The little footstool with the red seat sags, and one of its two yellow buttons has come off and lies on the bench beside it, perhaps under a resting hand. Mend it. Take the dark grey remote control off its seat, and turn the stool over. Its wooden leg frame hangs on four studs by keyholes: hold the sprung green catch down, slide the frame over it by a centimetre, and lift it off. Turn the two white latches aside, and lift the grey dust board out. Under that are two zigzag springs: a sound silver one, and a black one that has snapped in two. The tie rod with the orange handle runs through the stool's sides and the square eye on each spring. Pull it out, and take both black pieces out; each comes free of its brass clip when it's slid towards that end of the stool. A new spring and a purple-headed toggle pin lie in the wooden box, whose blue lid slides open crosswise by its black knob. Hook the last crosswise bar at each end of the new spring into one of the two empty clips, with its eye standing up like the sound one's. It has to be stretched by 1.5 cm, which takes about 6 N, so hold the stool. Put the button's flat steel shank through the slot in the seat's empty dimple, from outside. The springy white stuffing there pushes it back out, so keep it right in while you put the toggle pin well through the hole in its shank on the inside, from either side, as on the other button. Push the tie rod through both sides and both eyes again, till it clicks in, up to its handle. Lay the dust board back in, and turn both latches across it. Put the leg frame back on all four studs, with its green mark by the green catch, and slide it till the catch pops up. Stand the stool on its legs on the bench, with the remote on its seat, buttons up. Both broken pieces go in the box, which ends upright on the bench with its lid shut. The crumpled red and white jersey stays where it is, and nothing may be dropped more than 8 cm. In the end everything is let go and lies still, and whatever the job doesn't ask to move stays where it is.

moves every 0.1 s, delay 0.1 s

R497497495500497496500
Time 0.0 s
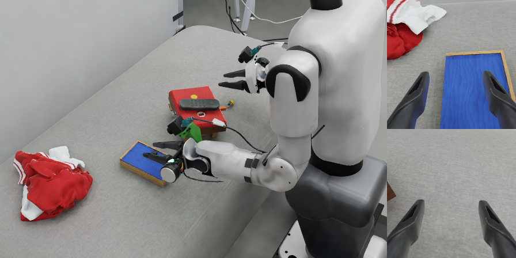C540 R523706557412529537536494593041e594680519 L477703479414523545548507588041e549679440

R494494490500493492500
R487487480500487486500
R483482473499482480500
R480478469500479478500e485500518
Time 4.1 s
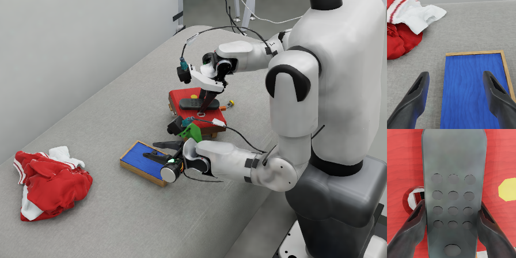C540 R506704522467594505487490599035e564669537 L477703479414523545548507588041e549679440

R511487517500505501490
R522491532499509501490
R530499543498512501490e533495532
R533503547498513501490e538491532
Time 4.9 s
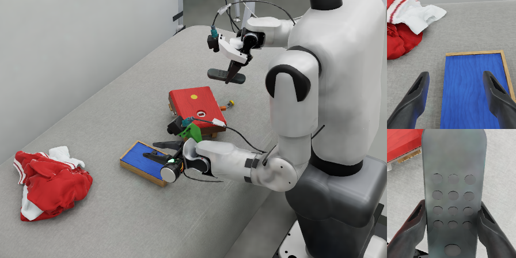C540 R526701551465593510515495599035e587665554 L477703479414523545548507588041e549679440

R535504548499513501490
R536505548498513500490
R535510548498513501490
R534515547498514501490
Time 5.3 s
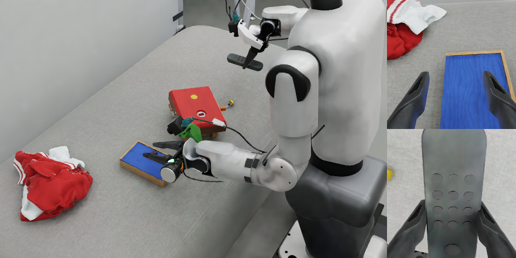C540 R541703572465593513534499594035e599659557 L477703479414523545548507588041e549679440

R531525540498513500490
R526533534498512500490
R517532522498509501490
R508527513499505501490
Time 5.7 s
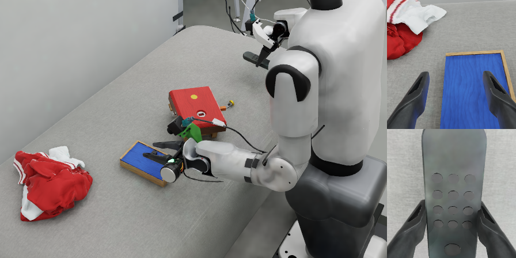C540 R553714588466593517550502586035e601660556 L477703479414523545548507588041e549679440

R502522505
R498517501
R499509500
R500502500
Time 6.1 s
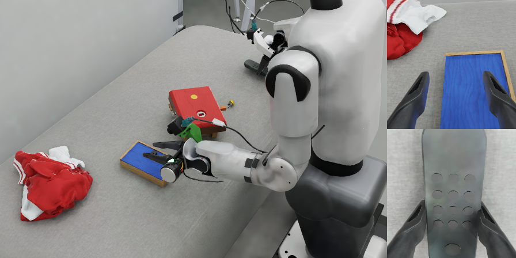C540 R554722591466593518553503585035e596663555 L477703479414523545548507588041e549679440

R500501500
hold
R500502499
R500503500
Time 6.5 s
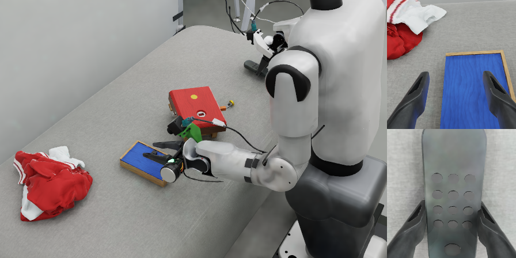C540 R554722591466593518553503585035e596663554 L477703479414523545548507588041e549679440

R500503500
R499502500
R499503500
R500503500
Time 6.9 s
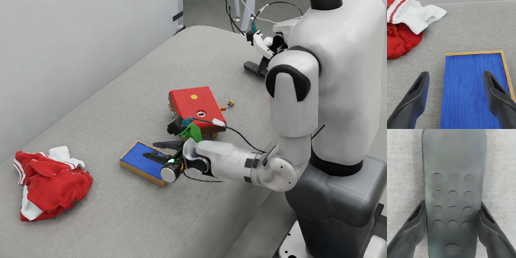C540 R553723591467593518553503585035e595664554 L477703479414523545548507588041e549679440

R500503500
R500503500
R499503499
R499503500
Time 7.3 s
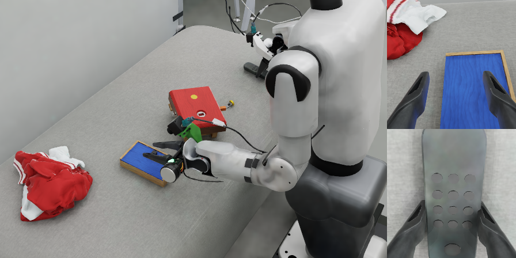C540 R553724591466593518553503585035e594664554 L477703479414523545548507588041e549679440

R500500500
R500500500
hold
hold
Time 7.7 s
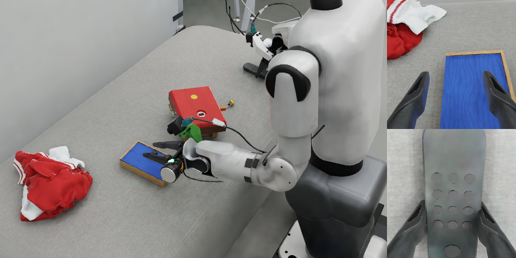C540 R553725591467593518553503585035e593664554 L477703479414523545548507588041e549679440

hold
R500500500500500500514
R500500500500500500507
R500500500500500500505
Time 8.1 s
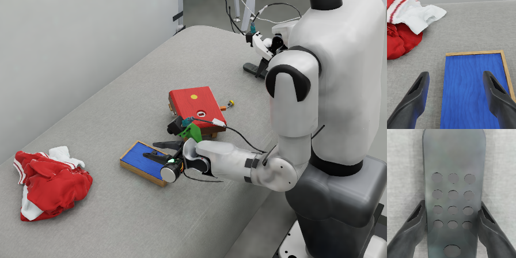C540 R553725591466593518553503585038e593664554 L477703479414523545548507588041e549679440

hold
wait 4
R500492500
R500484500
R501481501
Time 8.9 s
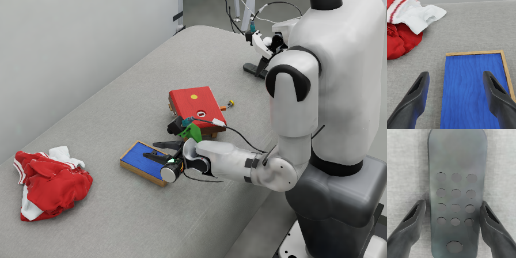C540 R553722591466593517552503585040e595663555 L477703479414523545548507588041e549679440

R501482501
R501490501
R501497500
hold
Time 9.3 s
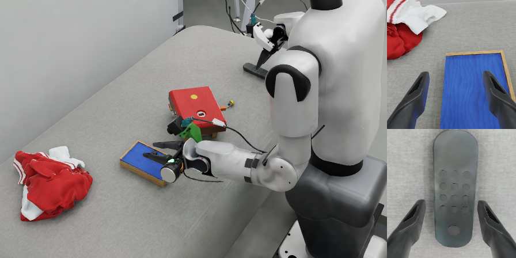C540 R553717591466593518552503585040e598661556 L477703479414523545548507588041e549679440

hold
hold
R498498494501498503490
R495497487502495506490
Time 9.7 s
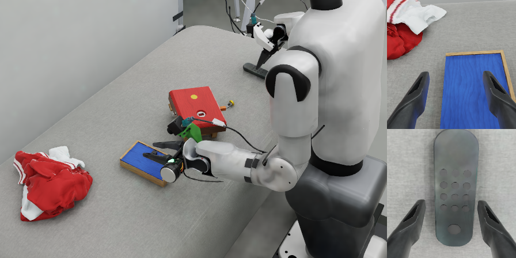C540 R553717591465592518552503585038e599661555 L477703479414523545548507588041e549679440

R491496471503488511494
R487494459505483515500
R486494450505480517500
R483492446506479520500
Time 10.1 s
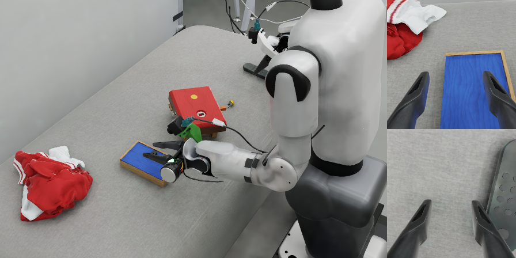C540 R548714577445582514533506594031e606661552 L477703479414523545548507588041e549679440

R482495443505479520500
R482497442505479518500
R480501443505480517500
R478505444504482516500
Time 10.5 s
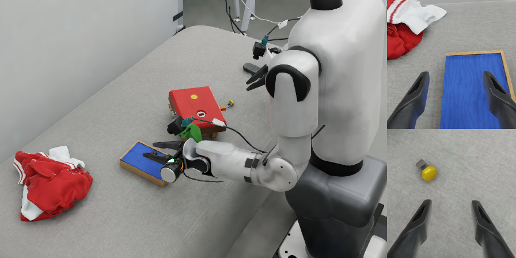C540 R539712553421562500500501600031e610665547 L477703479414523545548507588041e549679440

R476510446503485514500
R476514447503486513500
R477514452502488512500
R478514457502489510500
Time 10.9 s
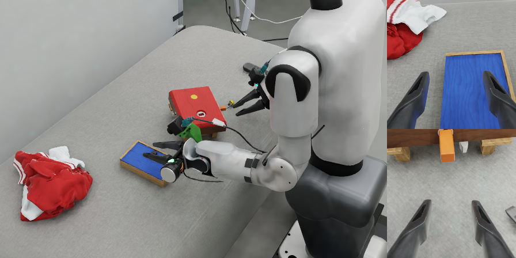C540 R530716530412544483478493597031e603673539 L477703479414523545548507588041e549679440

R484510470502493507500
R490505481501496504500e488507486
R496503491
R499501498
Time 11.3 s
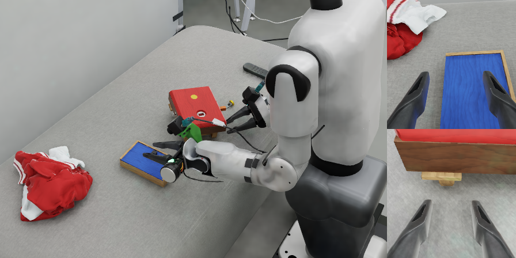C540 R524720519410537476470488595031e595677532 L477703479414523545548507588041e549679440

hold
hold
R494503497500501501500
R487505494
R484505493499501501500
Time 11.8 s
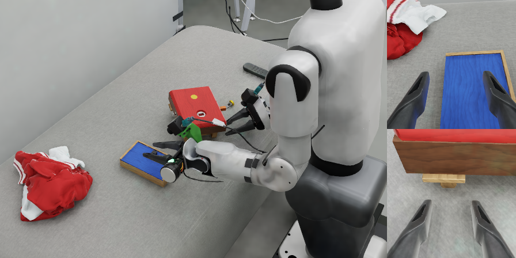C540 R522721518410536477471488595031e593678531 L477703479414523545548507588041e549679440

R484505494
R485504495
R487504496
R493502497
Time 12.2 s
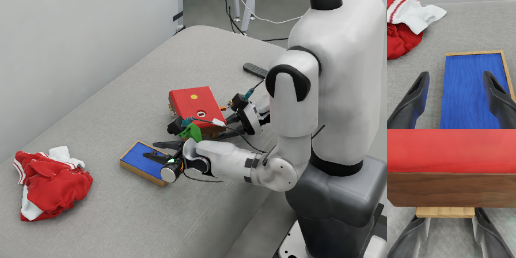C540 R516723516409535477472489595031e587679528 L477703479414523545548507588041e549679440

R498500499
hold
hold
R500500499500499500469
